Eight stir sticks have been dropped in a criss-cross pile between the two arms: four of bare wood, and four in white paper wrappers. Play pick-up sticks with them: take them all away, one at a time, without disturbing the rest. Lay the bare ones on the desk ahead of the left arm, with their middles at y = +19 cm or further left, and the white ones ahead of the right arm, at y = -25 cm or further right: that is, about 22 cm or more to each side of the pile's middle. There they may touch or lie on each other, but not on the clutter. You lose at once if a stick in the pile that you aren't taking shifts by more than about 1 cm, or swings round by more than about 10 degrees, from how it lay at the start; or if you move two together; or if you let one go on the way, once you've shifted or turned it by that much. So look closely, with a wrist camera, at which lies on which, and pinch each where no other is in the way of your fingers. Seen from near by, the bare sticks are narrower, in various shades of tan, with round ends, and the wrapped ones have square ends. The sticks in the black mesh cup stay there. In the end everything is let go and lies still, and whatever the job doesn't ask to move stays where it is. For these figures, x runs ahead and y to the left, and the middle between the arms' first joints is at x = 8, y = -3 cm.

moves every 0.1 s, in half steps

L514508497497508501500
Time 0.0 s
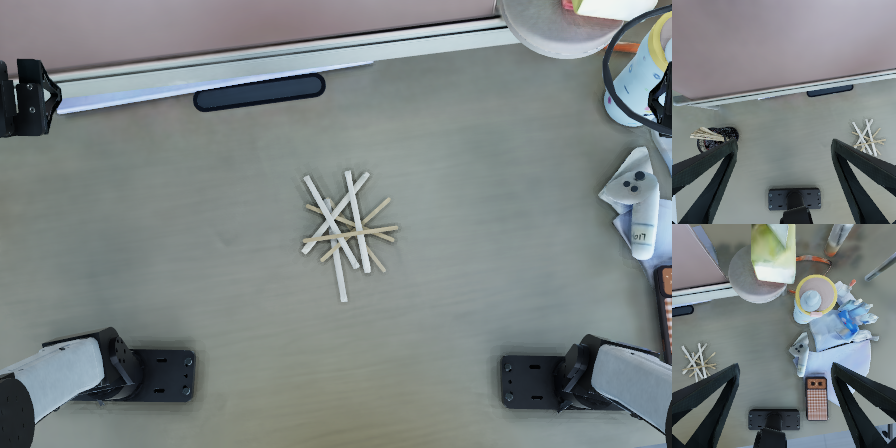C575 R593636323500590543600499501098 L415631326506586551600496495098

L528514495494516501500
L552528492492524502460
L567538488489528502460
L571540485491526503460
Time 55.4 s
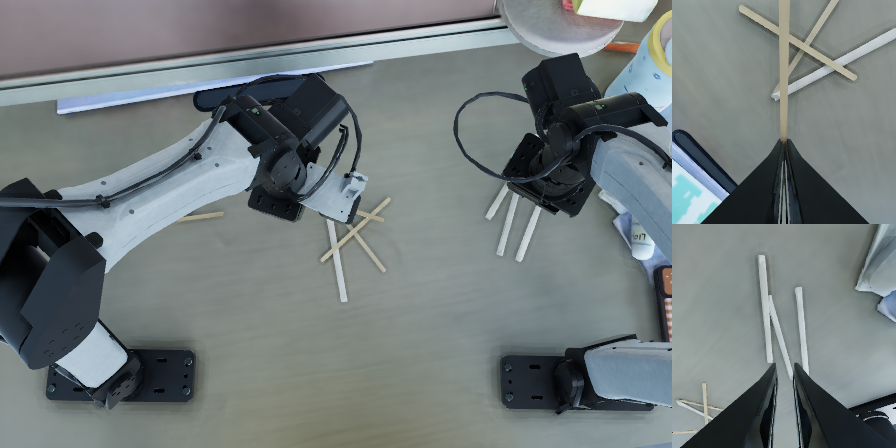C575 R568695316500600502586501449019 L489696318509599505469507405004

L430518489494482505500
L431518487492484504500
L421520485492482504500
L404520485492480504500
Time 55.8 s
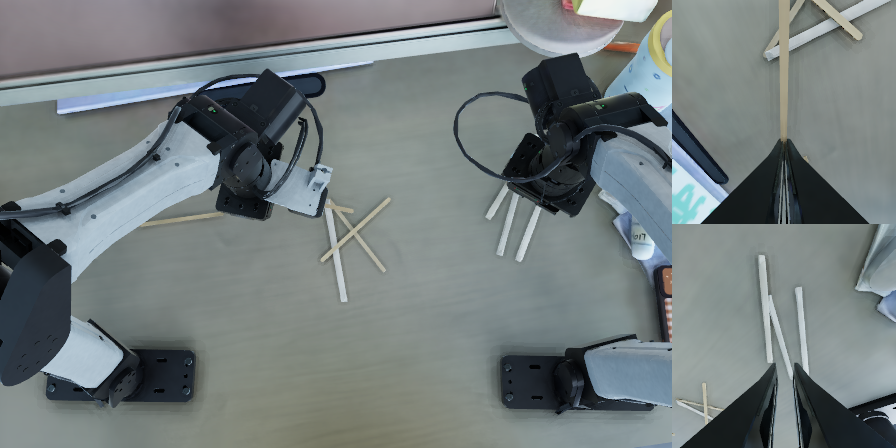C575 R568695316500600502586501449019 L477696319508600504480506402004

L425518485492486504500
L426518484492488504500
L419520481491486503500
L405520479491484503500
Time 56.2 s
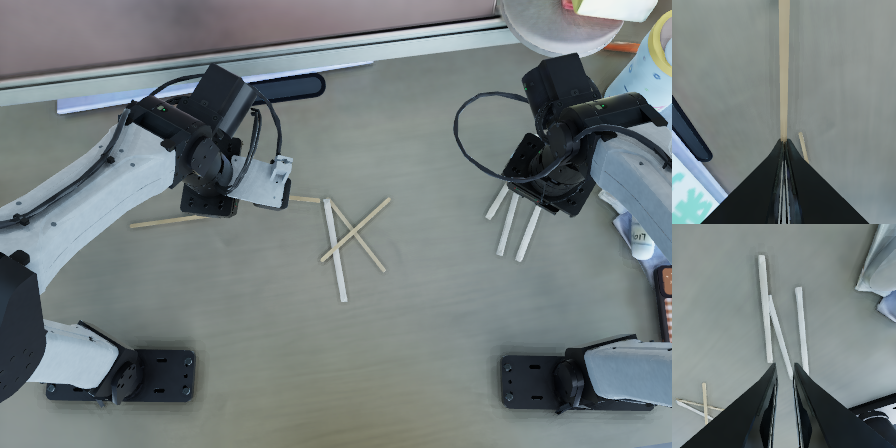C575 R568695316500600502586501449019 L465696320508600505490506401004

L429518480492488504500
L428520477491490503500
L422522476491488503500
L406522474488486504500
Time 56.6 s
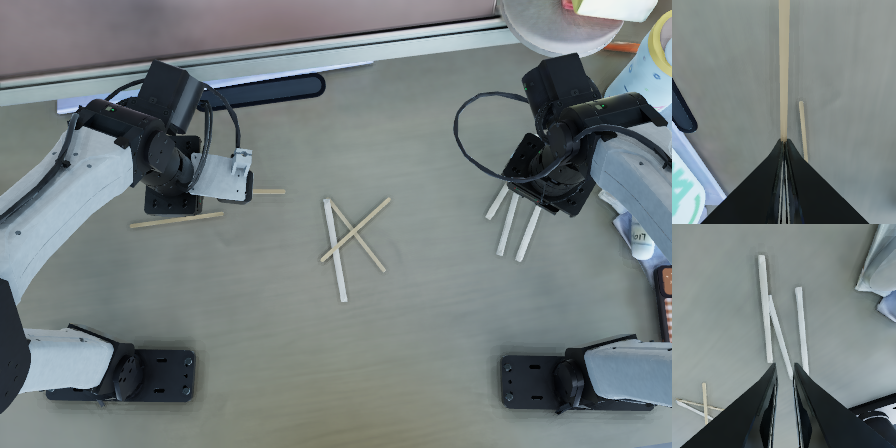C575 R568695316500600502586501449019 L452696320507600505500505400004

L431520477489492502500
L434528476489492502500
L429538473489490502500
L417544472489486502500
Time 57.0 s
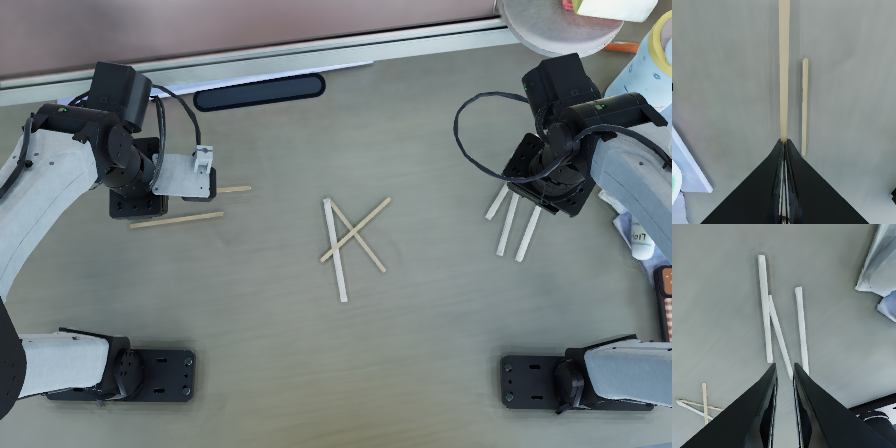C575 R568695316500600502586501449019 L439698319505600502509502400004

L439536475490490500500
L452548482491488499500
L456562482490482500500
L468564476487484501500
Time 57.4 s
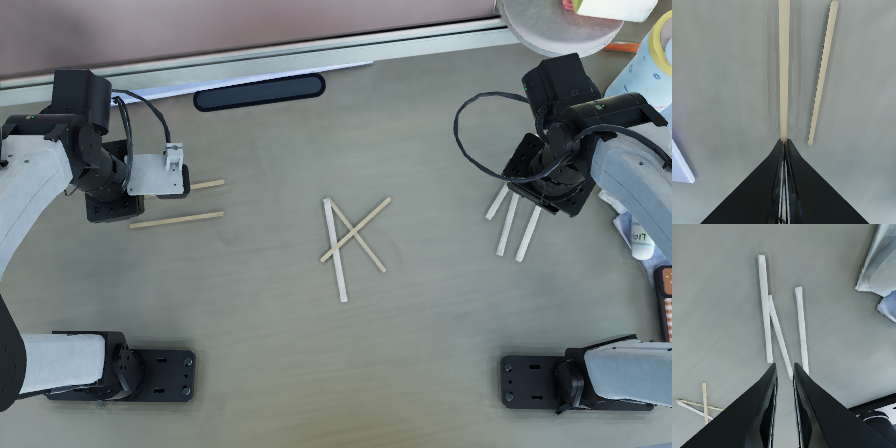C575 R568695316500600502586501449019 L430702320505600504517503402004

L484556470484490499500
L495540472488494499514
L495534475488494499512
L496530473488496499506
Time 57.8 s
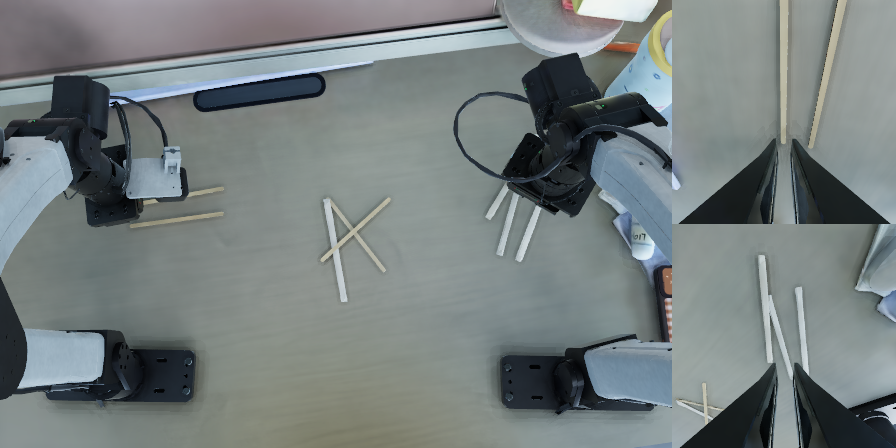C575 R568695316500600502586501449019 L429704319505600503519501402016

L498528474488496499500
L498510474488496499500
L498494474488496499500
L517456482491492499500
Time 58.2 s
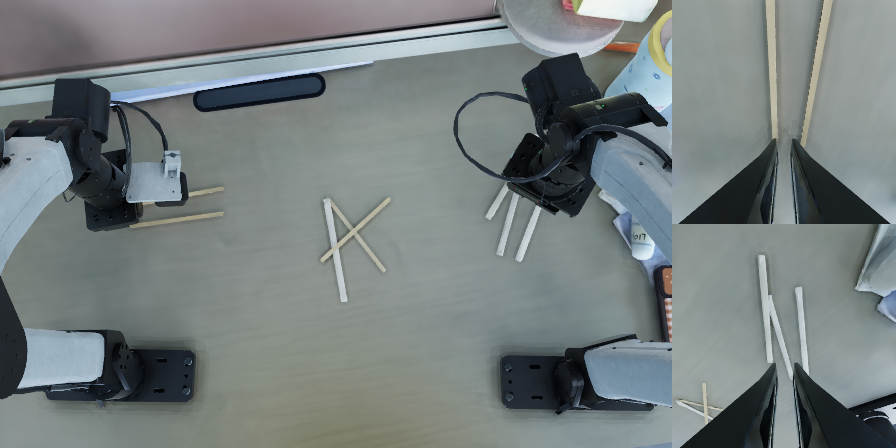C575 R568695316500600502586501449019 L429704316505600497520496402016

L535418495498488499500
L560420515509484501500
L575444518510482500500
L580472504503478499500
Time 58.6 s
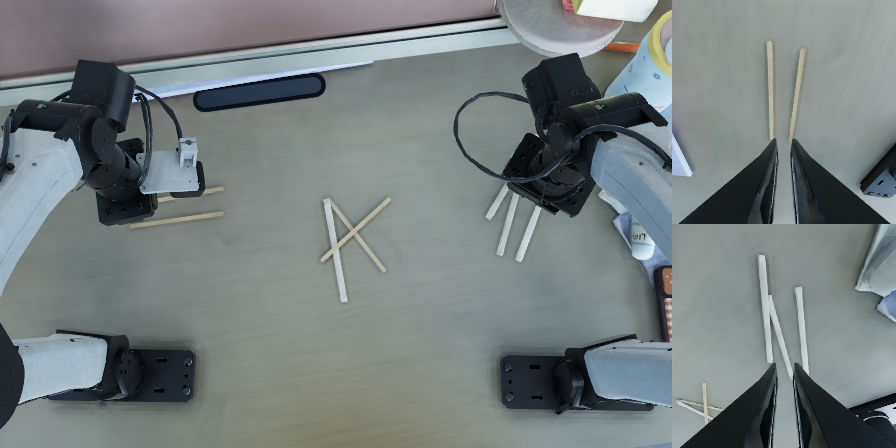C575 R568695316500600502586501449019 L439693316505600498522497403016

L580484499500476500500
L584490502500474500500
L582496500499474502500
L582504498496474502500
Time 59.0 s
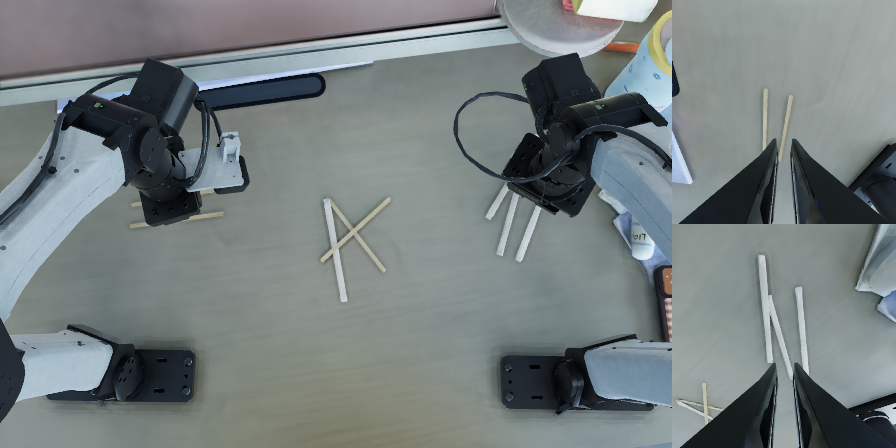C575 R568695316500600502586501449019 L453691316506600500529498404016

L582504498498474503500
L580504499498474503500
L581502502499474504500
L581502502499474504500
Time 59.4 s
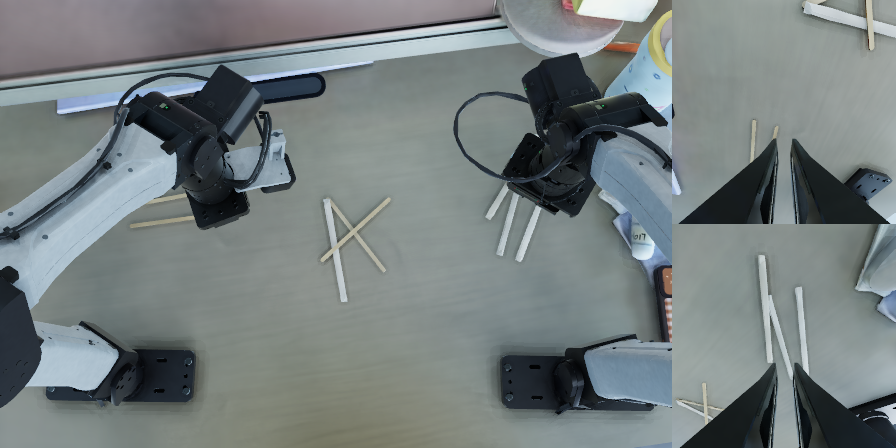C575 R568695316500600502586501449019 L468691315507600499536497407016

L581504502499474504500
L579504501499474504500
L579506501499476504500
L579506501501476506500
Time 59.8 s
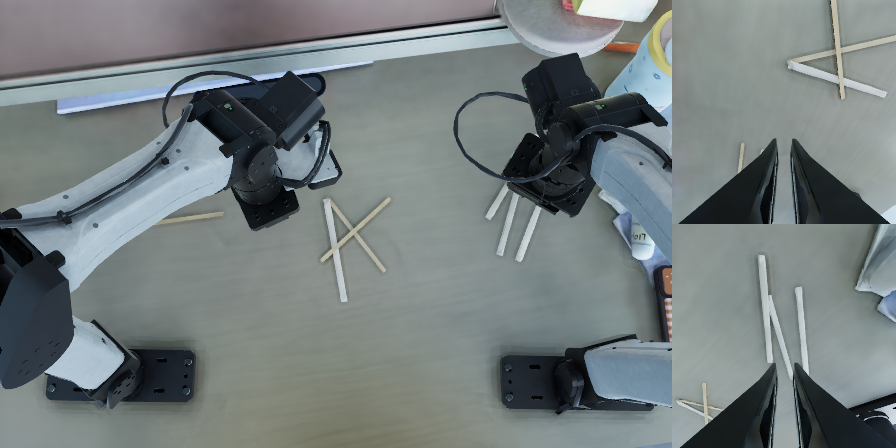C575 R568695316500600502586501449019 L480691315507600499543496410016

L579506501501478506500
L580506499501478506500
L579506501501478506500
L581510502501478506500
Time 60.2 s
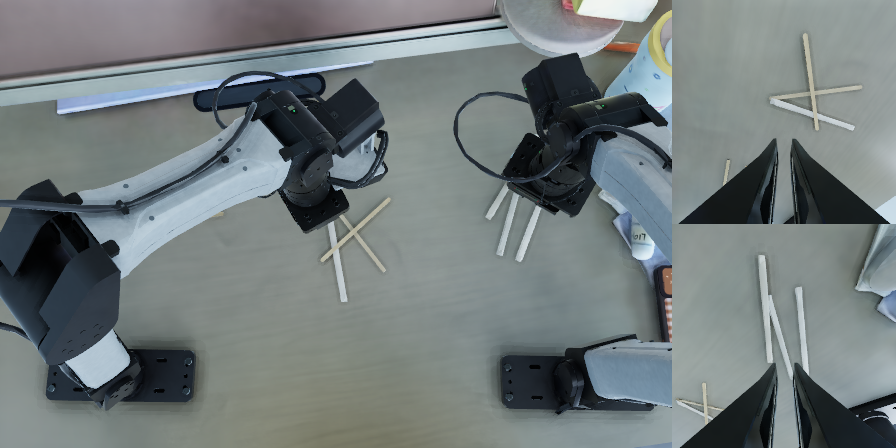C575 R568695316500600502586501449019 L496691314507600499550495414016

L581514502501478506500
L579518501501480506500
L570528500501478506500
L558534501503478507500
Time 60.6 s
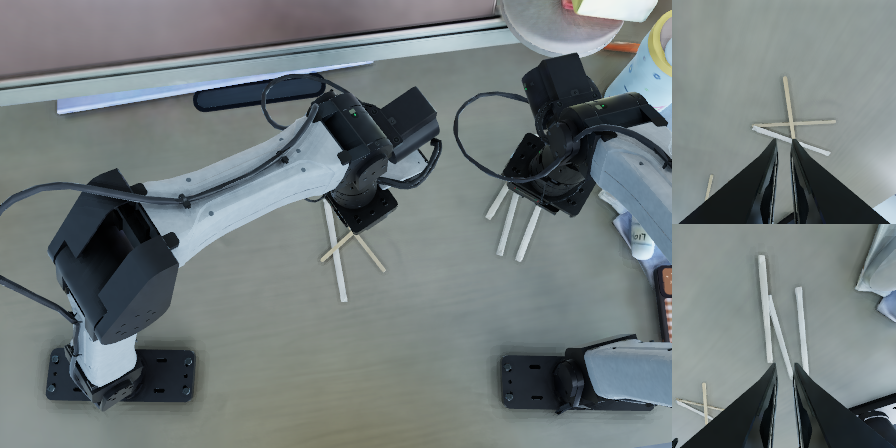C575 R568695316500600502586501449019 L509693314508600499557495418016

L538534502503480507500
L518538502503482507500
L504538505503482507500
L499542504504484505500
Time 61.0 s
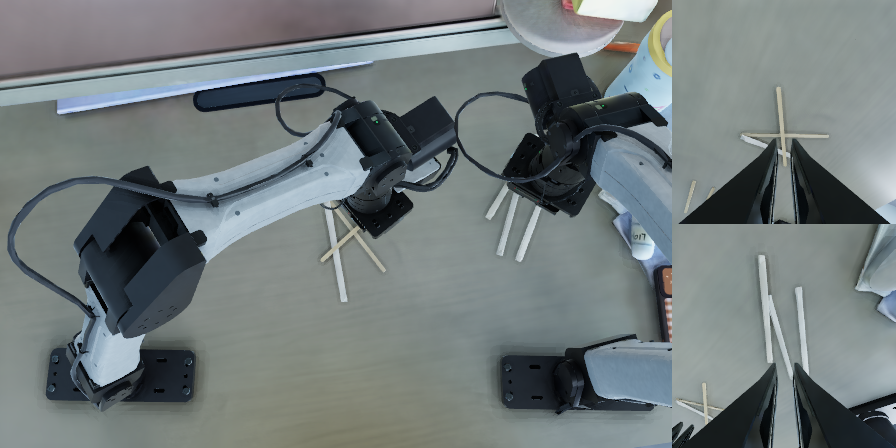C575 R568695316500600502586501449019 L513696313508600499564494423016

L496540502503488507500
L487544498500492510500
L485546497500494510500
L483550496499496512500
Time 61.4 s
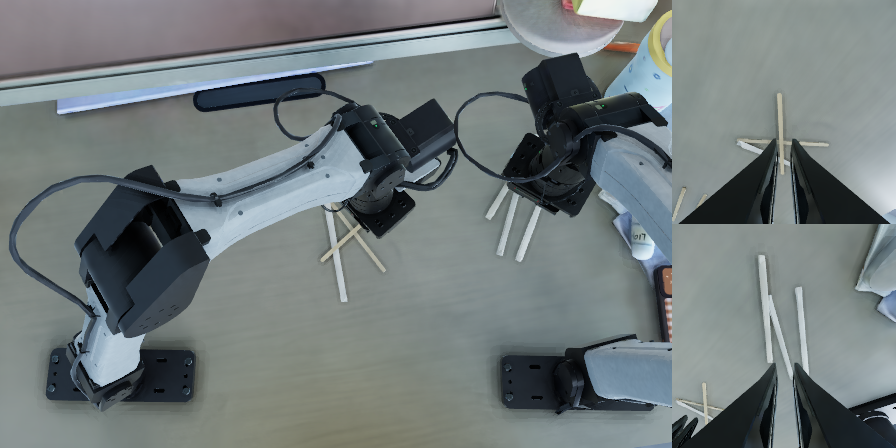C575 R568695316500600502586501449019 L513698314509600500567494426016

L482550495499496512500
L485546494499496512500
L485544494500498510500
L485538497500498510500
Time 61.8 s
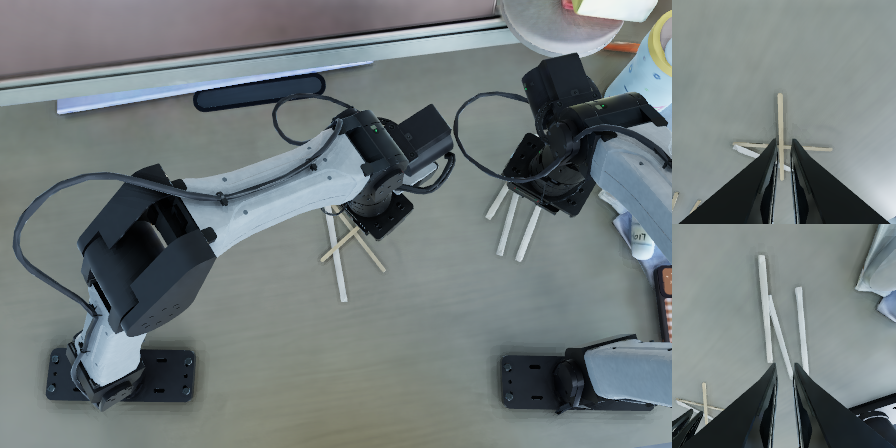C575 R568695316500600502586501449019 L513701314509600500568494427016

L483534496500498510500
L485530497500498510500
L486530495500500510500
L488528497500500510500
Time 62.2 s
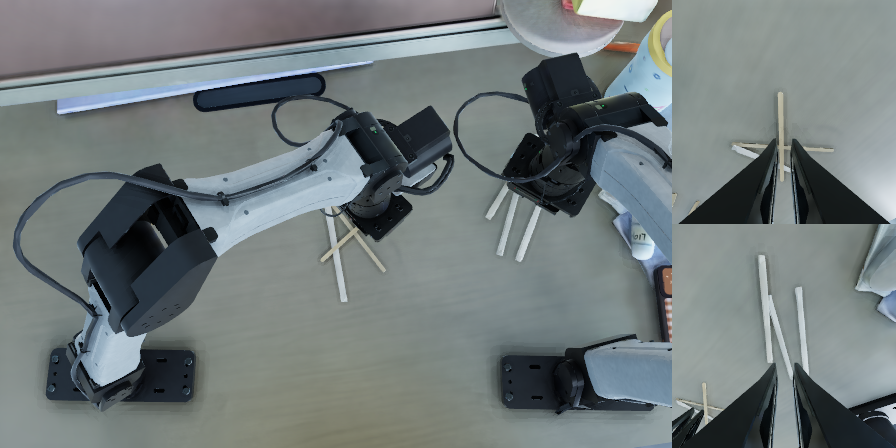C575 R568695316500600502586501449019 L512702313508600500568494427016

L488528497500500510500
L489524498500500510500
L493516500501500506500
L497506501
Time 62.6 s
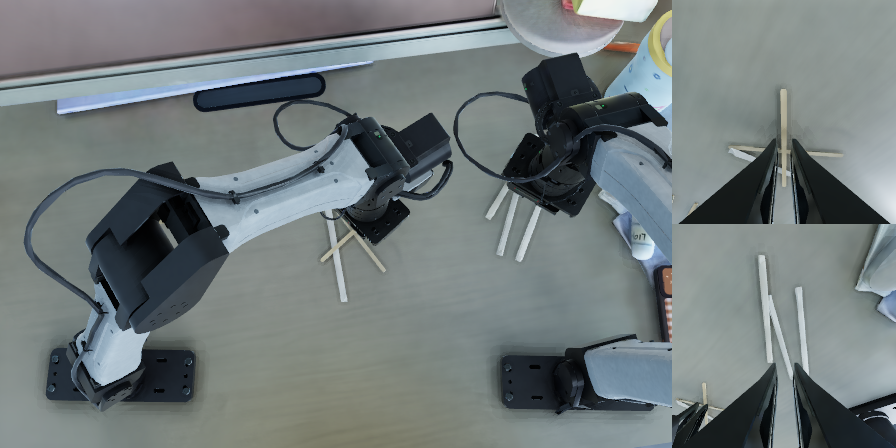C575 R568695316500600502586501449019 L511705313504600500568497427016

hold
hold
hold
L501504498
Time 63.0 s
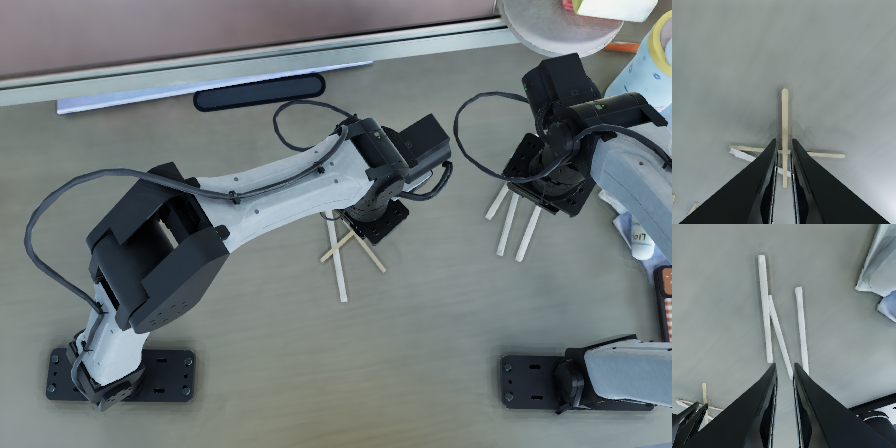C575 R568695316500600502586501449019 L511705313504600500568497427016

L503508499
L501512498
L500514500
L497516498
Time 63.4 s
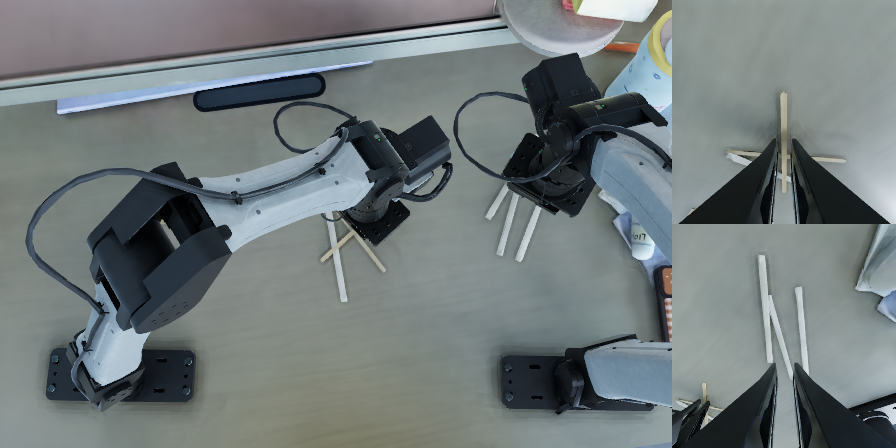C575 R568695316500600502586501449019 L511706313505600501568497427016

L497514498
L498508499
L500506500
L500504500
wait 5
L500502500500500500495
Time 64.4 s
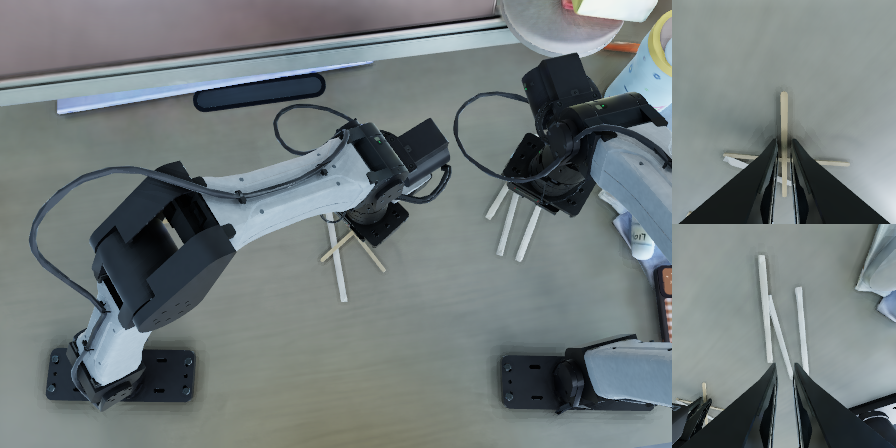C575 R568695316500600502586501449019 L511708313504600500568497427015

L500502500500500500495
L500502500500500500495
L499500502499498502495
L501492503501498498495
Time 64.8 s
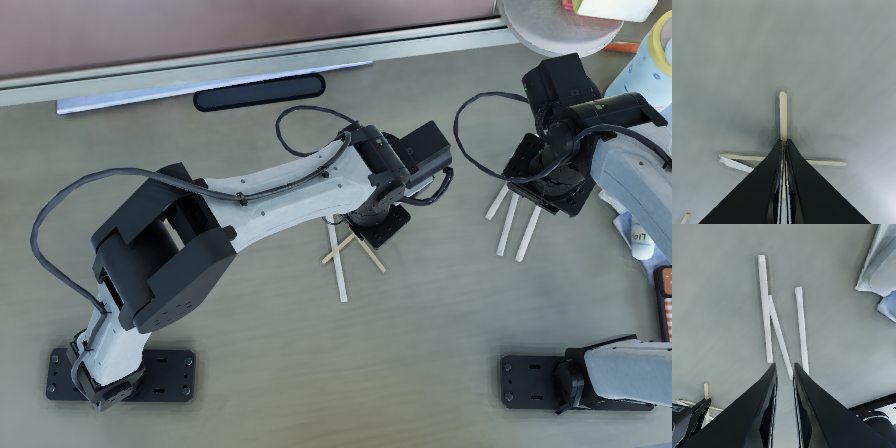C575 R568695316500600502586501449019 L512708312505600500567497426005

L501484506504498498495
L503468507506500495500
L506452509507500490500
L508442510508500488500
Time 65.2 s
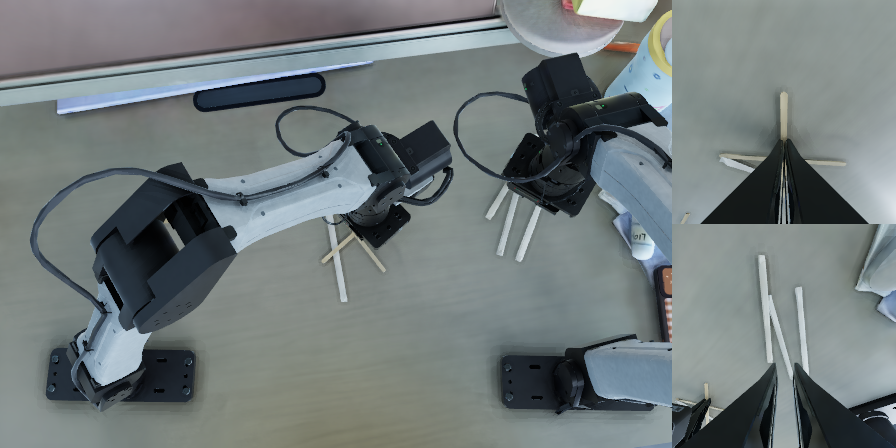C575 R568695316500600502586501449019 L512707312505600500568497426004

L510434510510500485506
L510438510509500487500
L507446507508500488500
L504458508506500492500
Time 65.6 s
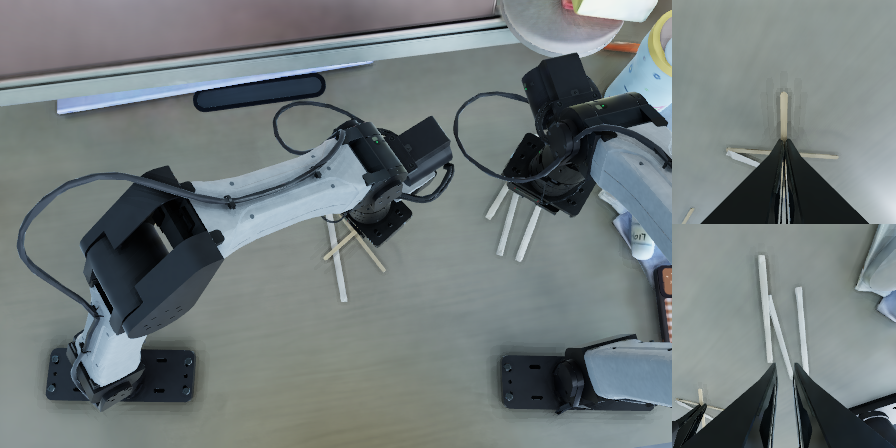C575 R568695316500600502586501449019 L512704313508600502567496426004

L503460507506500492500
L504460505506500492500
L504460505505500493500
L503468507505500493500
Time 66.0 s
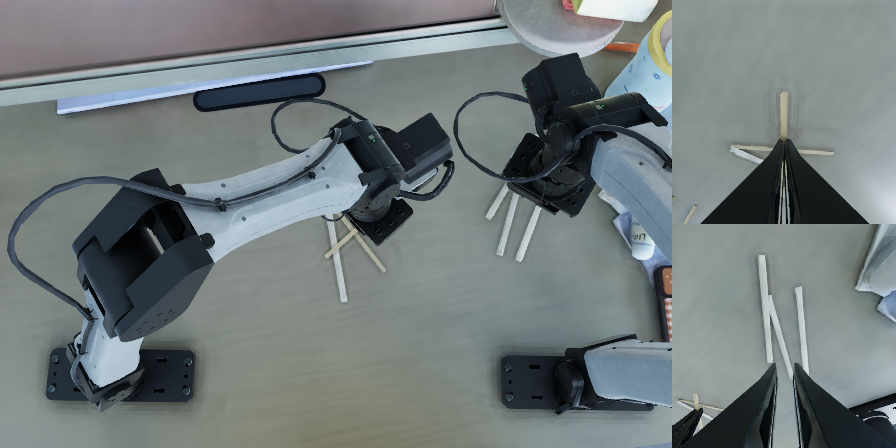C575 R568695316500600502586501449019 L513701313510599504567496426004

L504480505
L502490504
L501496503
hold
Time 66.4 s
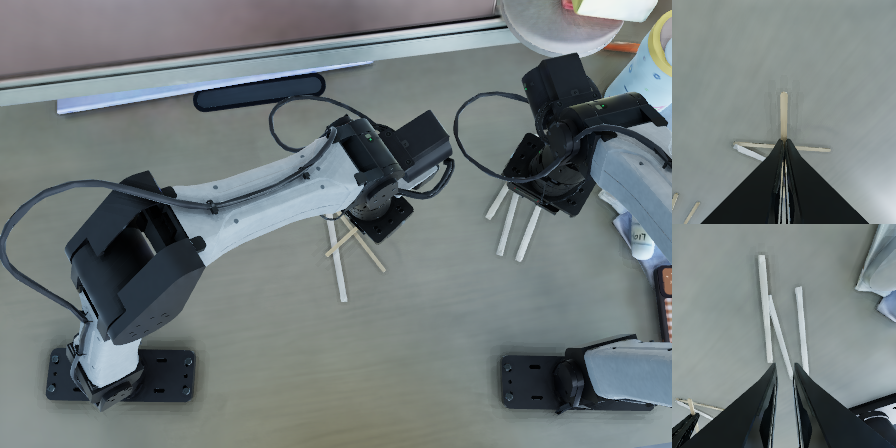C575 R568695316500600502586501449019 L513699313512599505567495426004

L502498504
L501498503
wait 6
L487498498500498500500
L472498495
L440500488498498503500
L418510482498498506500
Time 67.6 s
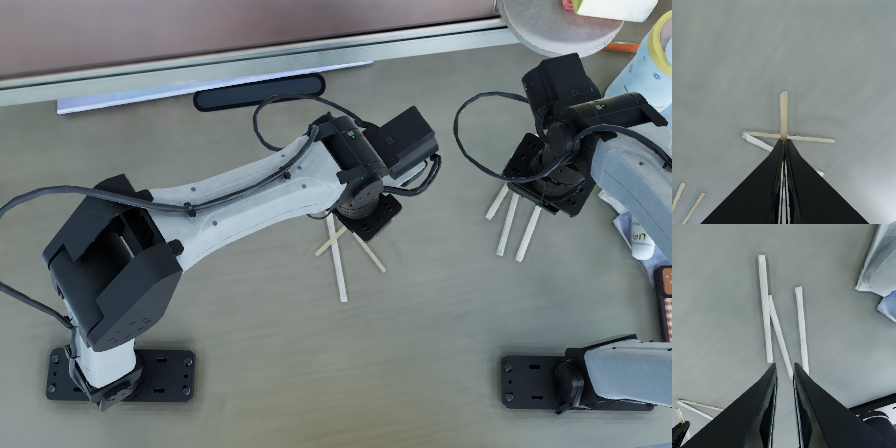C575 R568695316500600502586501449019 L507697313512599505569495428004

L419516481498498506500
L417516480
L415516478
L413516479497502505500
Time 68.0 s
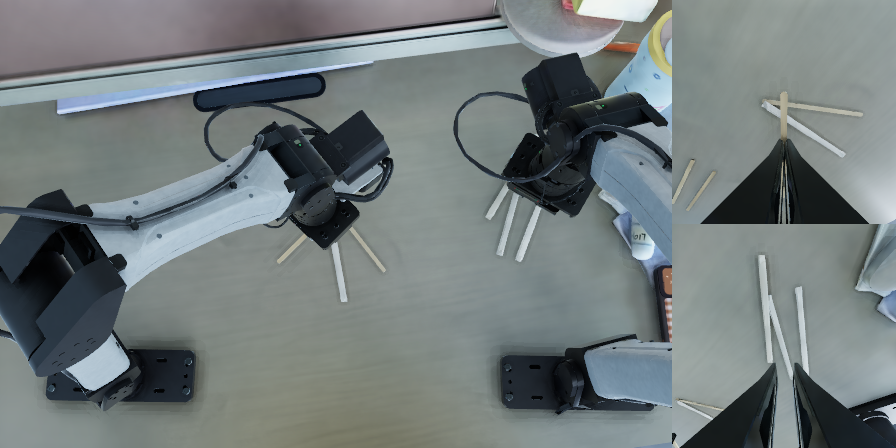C575 R568695316500600502586501449019 L494696311511599506571496429004

L413516479497502505500
L412518476495502504500
L413520475495502504500
R491500496500496500500 L415518476495502504500
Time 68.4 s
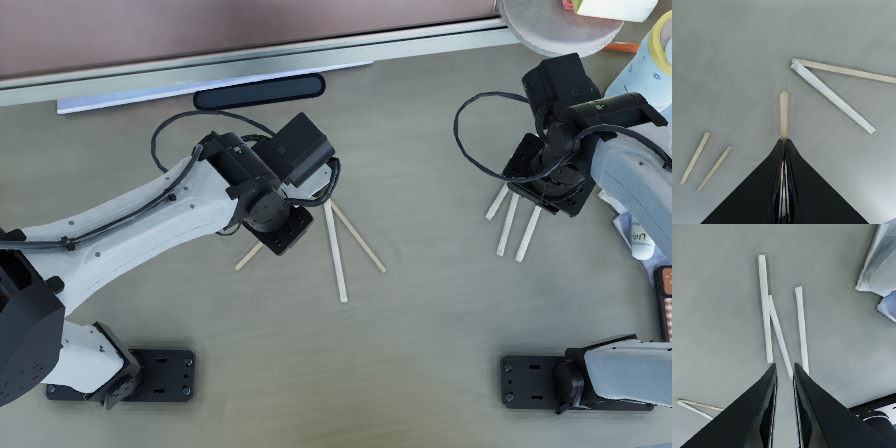C575 R568695316500600502586501449019 L479696309510599506572497431004

R481500492500492500500 L416520474495504504500
R476500489500490500500 L417520472495504504500
R453500480498486499500 L415520471493504503500
R437500471498482499500 L414520470492504504500
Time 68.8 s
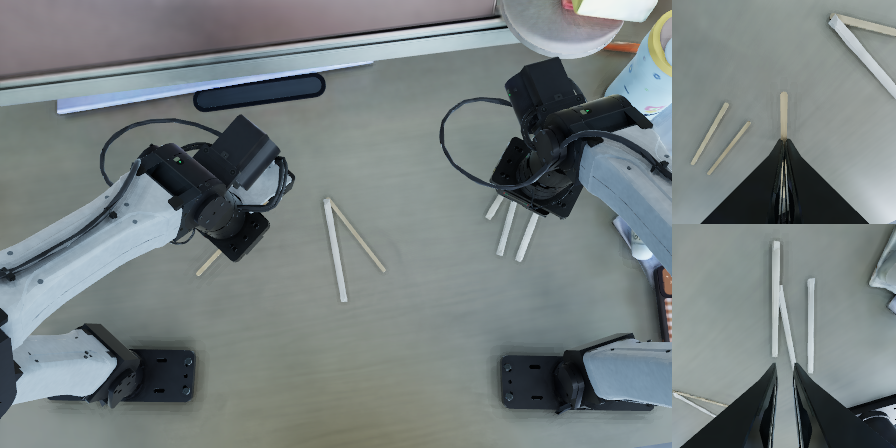C575 R562695314500600501590501456019 L465696307510599508574498433004

R431500470500484500500 L417520470492506504500
R429500469499486502500 L418530468492506504500
R427500465497488501500 L417540465489508505500
R426500466497488501500 L419546462488508504500
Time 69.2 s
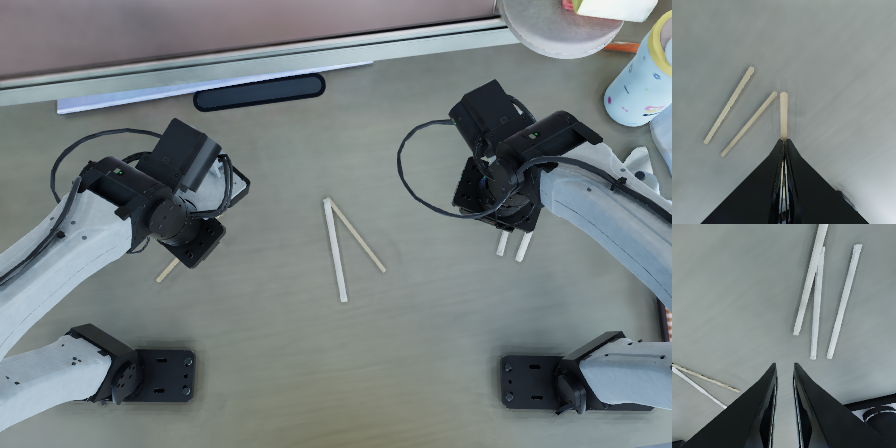C575 R549695309499600501595501468019 L451697305508599508576499435004

R424500470497488501500 L439550465488508504500
R421502470498488499500 L460554470490510500500
R424504470498490499500 L473556476490508500500
R424502470498490499500 L484546474490506500500
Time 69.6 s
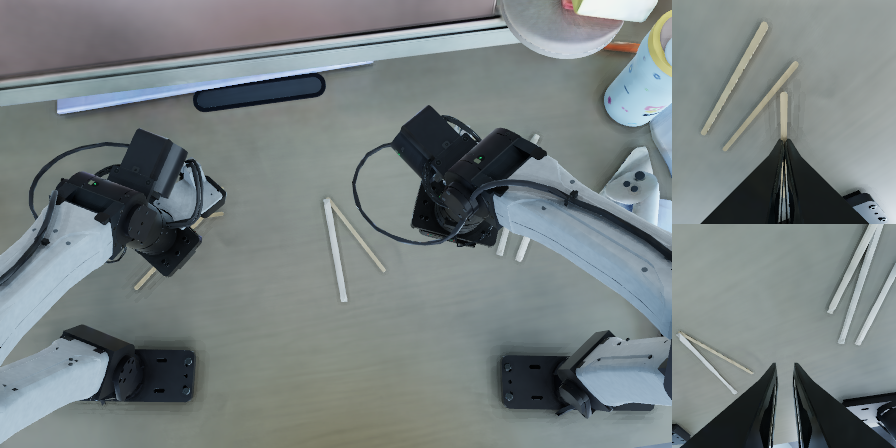C575 R536695303499600500598501479019 L443703304506600508576500434004

R424504470498490499500 L493536475490506500500
R425504471498490499500 L499532477488504499500
R425504468497488498500 L500528478488504499514
R422504469497488498500 L500528478488502499512
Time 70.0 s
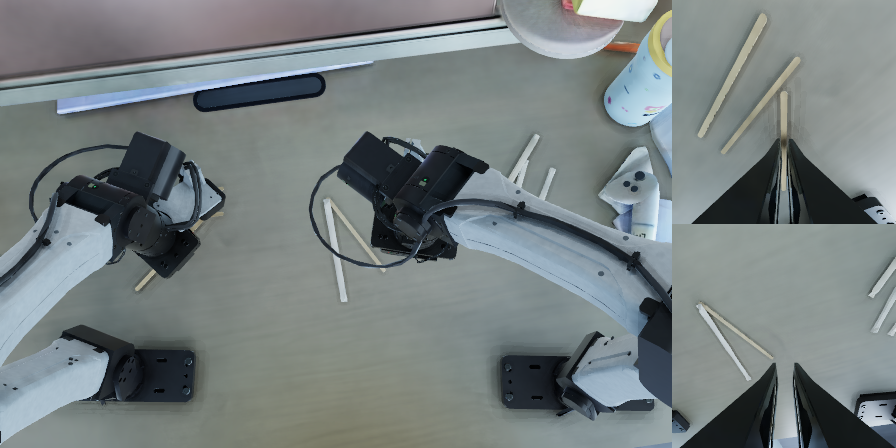C575 R523695298499600500599501488019 L443704304506599508575500434013

R424504470497488498500 L499528477488502499506
R425508468497486498500 L500526476488502499500
R423510467498486499500 L500526476488502499500
R425514468498486499500 L500524476488502499500
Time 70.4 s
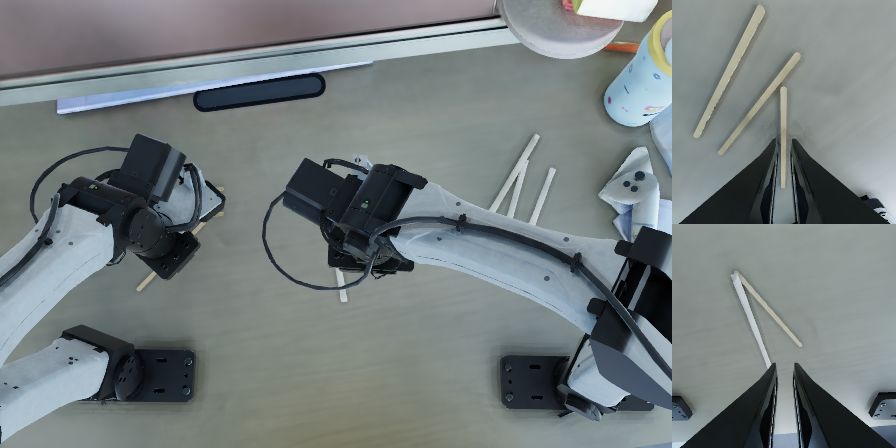C575 R509695293498600499600502499019 L442706303506600506575500434016

R434524469497484498500 L501510481491502499500
R440534474497480498500 L502494489494502498500
R466544479495478497500 L503470495
R482544488497476498500 L503454499
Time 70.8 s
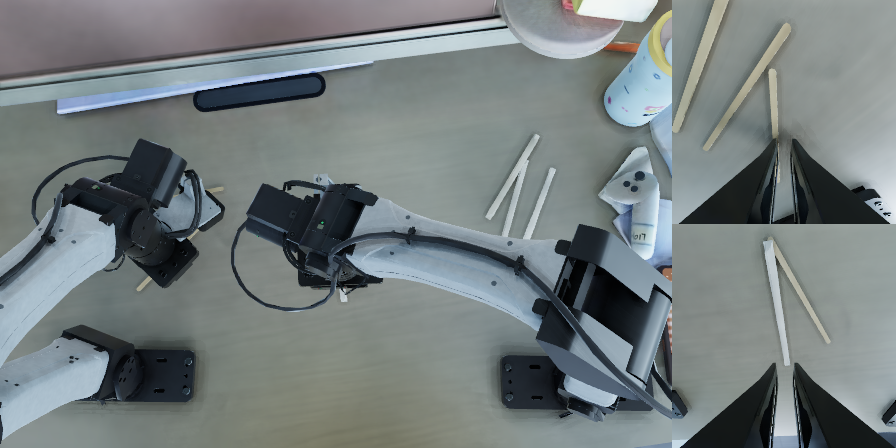C575 R501700290499600497600501509019 L442706299505600500574496433016

R496538492498478499500 L509444516508500496500
R506538492498482496500 L511444522511500495500
R513540487497486493500 L510452517508500496500
R515540489496490492500 L509458516505500496500
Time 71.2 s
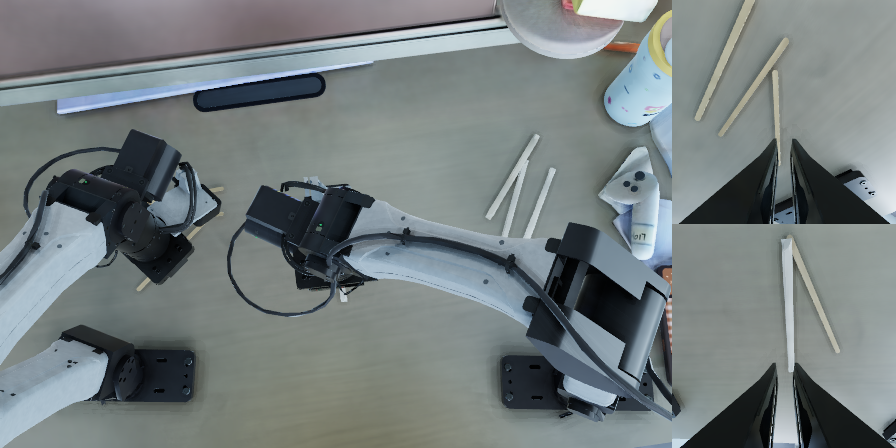C575 R499702290497600498599503515019 L442700300505600501574497433016

R515538489496492492500 L509462516506500495500
R513536487496494492500 L509464516508500496500
R515532489497494493500 L508466513508500496500
R514532490497496493500 L508466513507500497500
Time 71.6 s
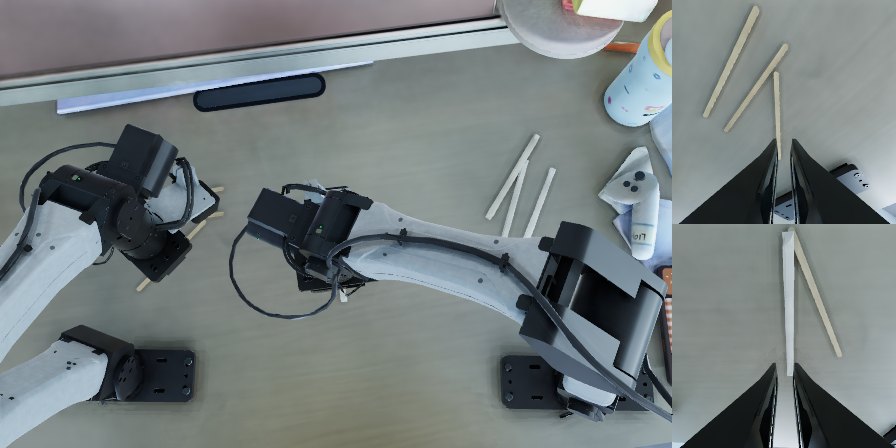C575 R499704290498600497598503517019 L442697300506600501574497433016

R515534489497496493500 L508466513507500497500
R512530489497496493500 L507470515507500497500
R515528489496496492500 L508474513507500497500
R514526490497496493500 L507478512505500496500
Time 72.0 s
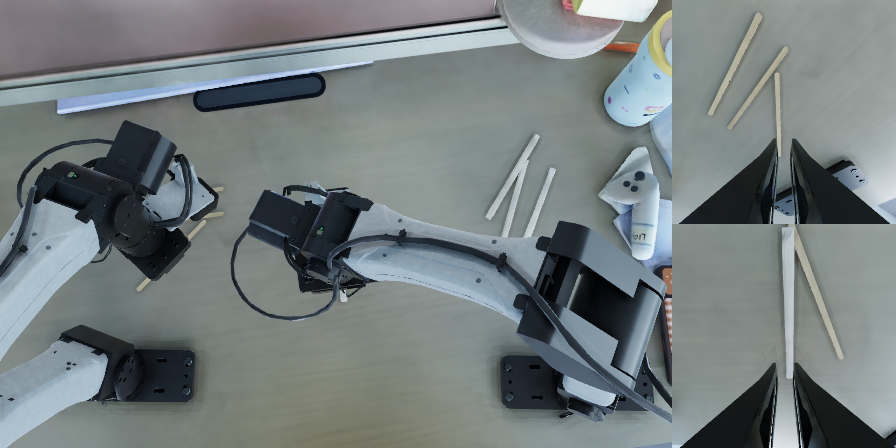C575 R500705290498600498598503518019 L442695300506600501574497433016

R512524489497496493500 L507480512505500496500
R514524490497498493500 L507482512505500496500
R512524489497498493500 L507482512507500497500
R510520492497498493500 L506486509
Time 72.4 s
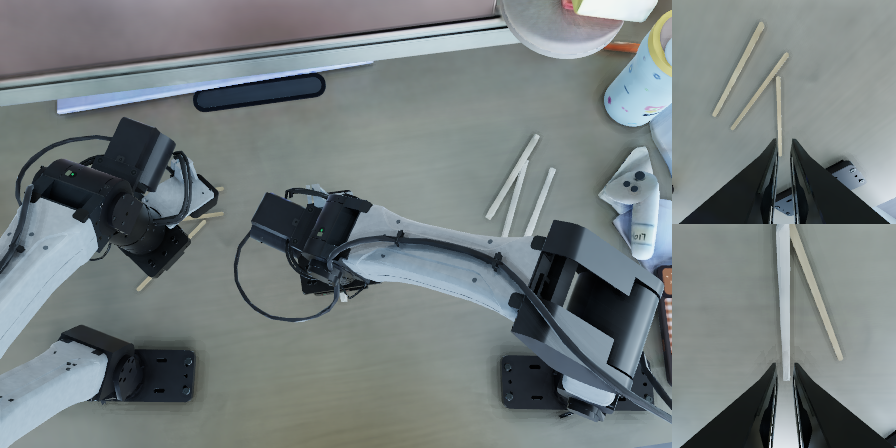C575 R501707289500600497598501518019 L443693301507600503574497433016

R505510493 L502490504
R502504497 L502496501
hold
hold
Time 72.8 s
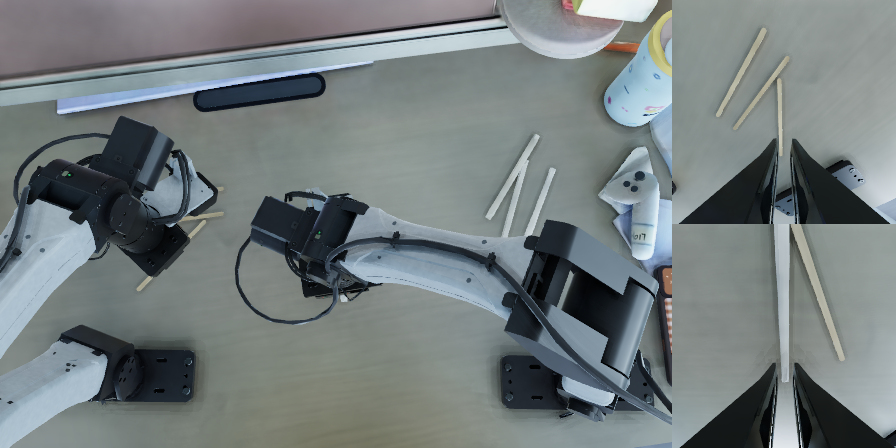C575 R501708288501600496598500519019 L443693302507600504574497433016

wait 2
R498504499
R498510499
R498514499
R501516498
R501512498
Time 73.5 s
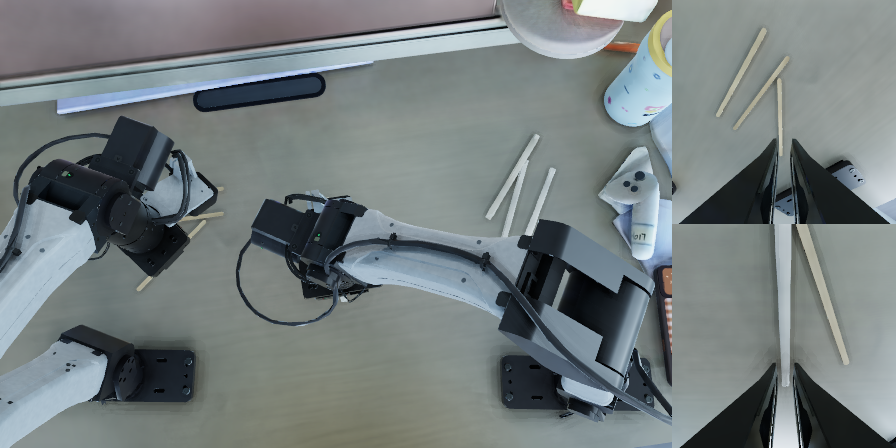C575 R501710288501600496598500519019 L443693302507600504574498433016

R500510500
R497506501
R500504500
hold
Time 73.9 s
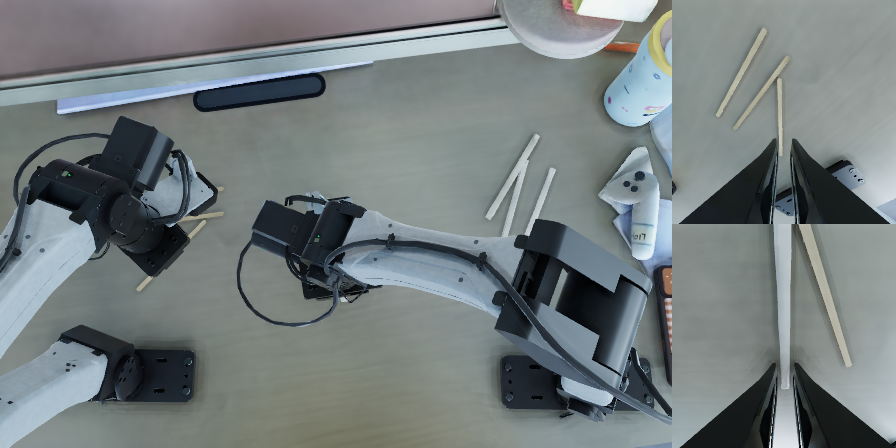C575 R501711288501600496598500519019 L443693302507600504574498433016

hold
R499502502500500500495
R500502500500500500495
R497502501500500500493
R497502501502500501494
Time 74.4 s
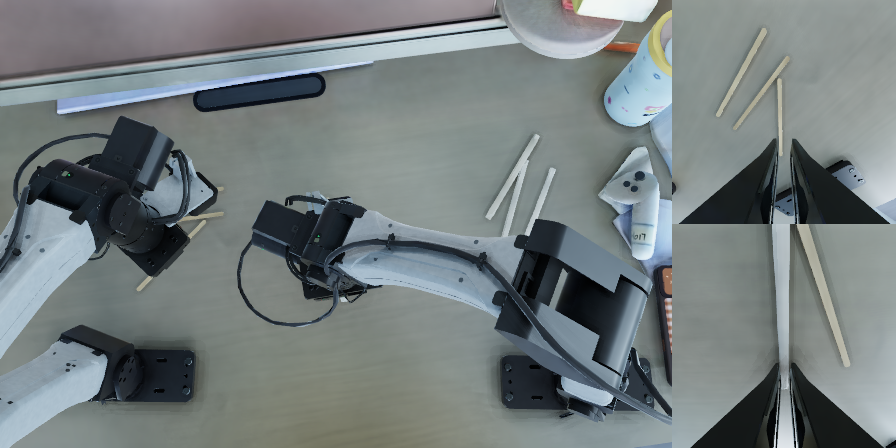C575 R501711288501600496598499519011 L443693302507600504574498433016

R496492502502500504495
R493484503503500507495
R488468504504500512495
R484454506508500517495
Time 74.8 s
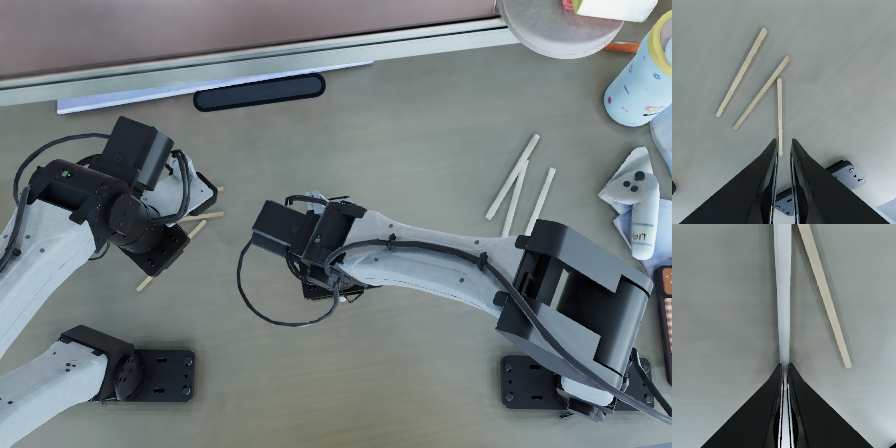C575 R501710288500600497598501519007 L443693302507600504574498433016

R483444508509500518495
R484436509509500518495
R488450507507500515506
R492462504505500511500
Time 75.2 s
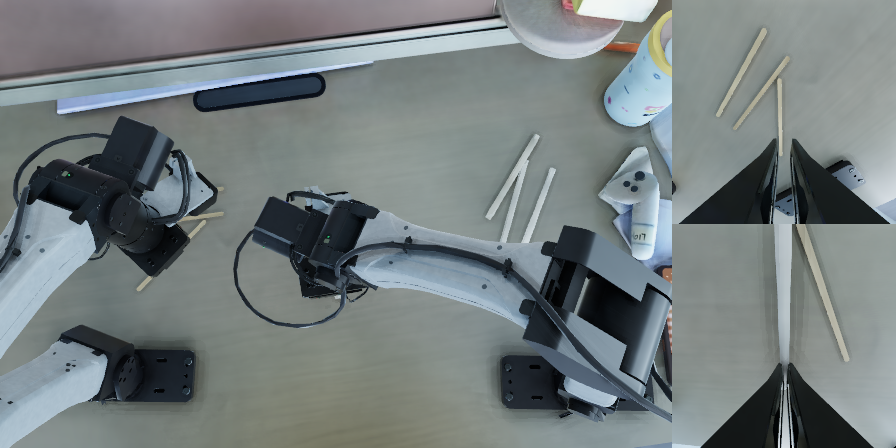C575 R499706289494600499598506520007 L443693302507600504574498433016

R495470504504500508500
R495472504504500508500
R495472504504500508500
R495472504504500508500
R495476504503500507500
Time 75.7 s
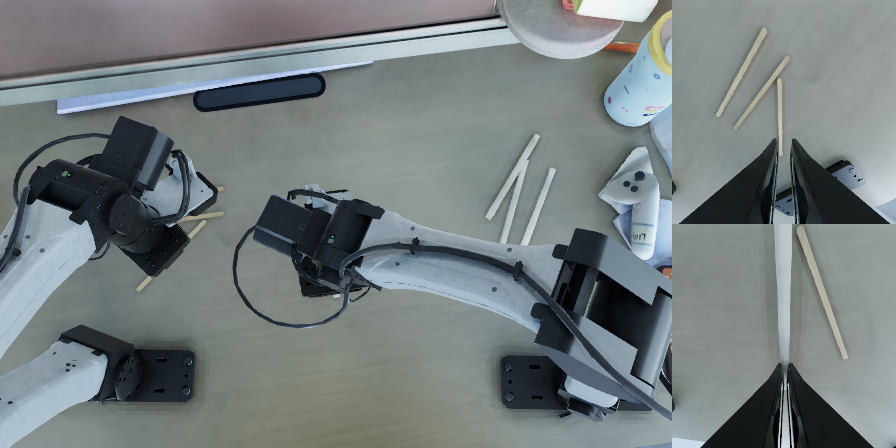C575 R498703289491600500598508520007 L443693302507600504574498433016

R498486503
R499496502
hold
hold
R517498504500506500500
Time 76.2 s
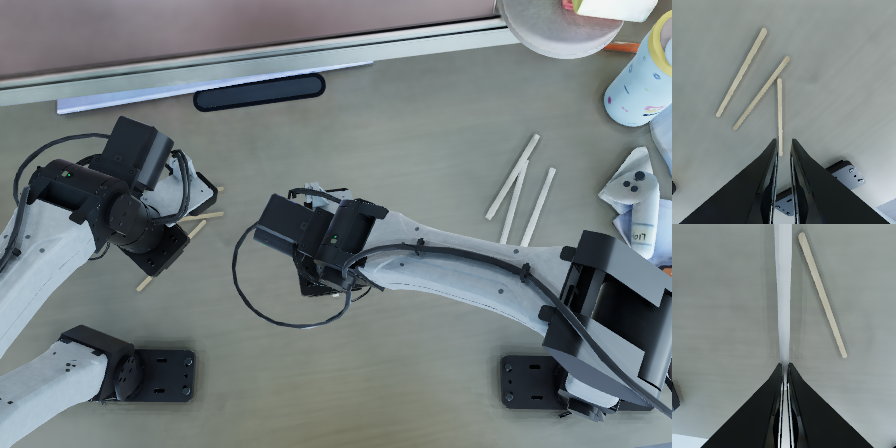C575 R498702289490600500598509520007 L443693302507600504574498433016

R534498507498512499500
R563500511498516496500
R579502520498520496500
R589504522496522495500
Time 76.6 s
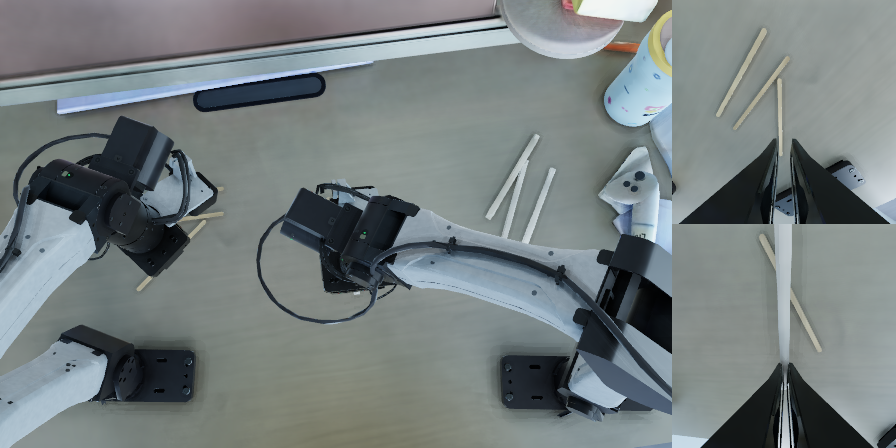C575 R508702290492600500599508514007 L443693302507600504574498433016

R565504515497518498500
R561504513497516498500 L507500500498494499500
R571506513495516497500 L517500500498488499500
R585506517496518495500 L523500499497482501500
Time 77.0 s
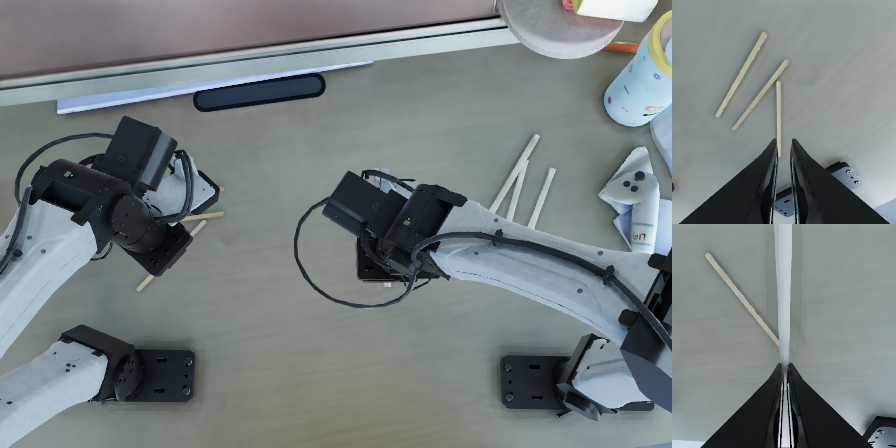C575 R519701293492600500600508504007 L444692302507600505576498435016

R570504514498512496500 L518502498497484501500
R571506510496512495500 L530506499496478502500
R580506511493512495500 L543506498496472502500
R590506513493516495500 L554506498496466502500
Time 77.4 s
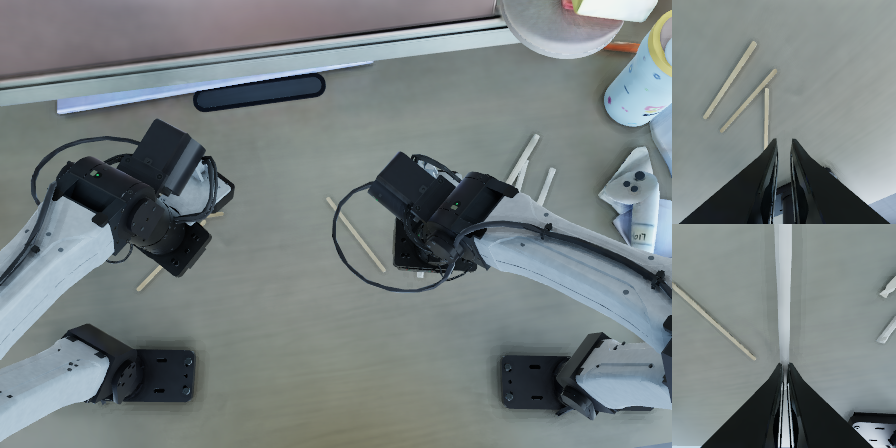C575 R532701296493600500600507495007 L450692301507600503581496441016

R571506510495510497500 L542504502498468503500
R568506507495508497500 L544504503499466502500
R576508509493510495500 L550506505501464503500
R588508509493514495500 L559506506501462503500
